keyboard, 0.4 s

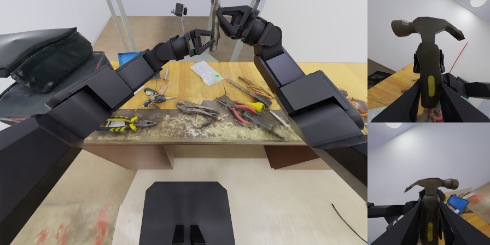R 105 156 459, -94 -30 17, 1 47 88, 34. L 99 204 433, 96 -24 12, -1 -48 -88, 34. Base. Camera 418, 0 87 50, 100 0 0

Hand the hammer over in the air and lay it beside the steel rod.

R> a1 r7 s4 i1 j1 z26 L> d2 f7 w2 k1 j1 x34
